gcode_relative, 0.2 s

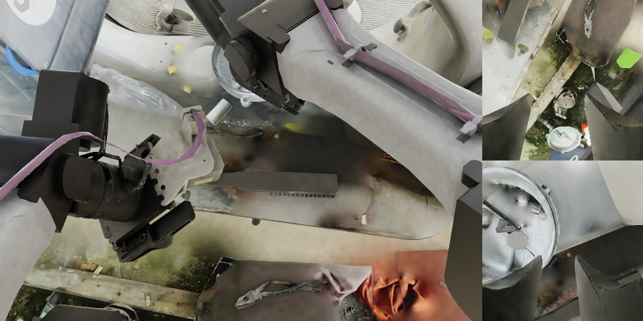R 365 57 117, 60 -16 -78, -40 -91 -13, 34. L 169 188 87, 26 -44 -86, -85 -53 2, 56. Camera -11 20 685, 41 12 -90, 16 -99 -6

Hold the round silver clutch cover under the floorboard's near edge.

T1 G91 G1 X-0.3 Y0.1 Z-2.4 A0.0 B0.1 C0.0 S34.3
T2 G91 G1 X0.0 Y0.0 Z0.0 A0.0 B0.0 C0.0 S56.4
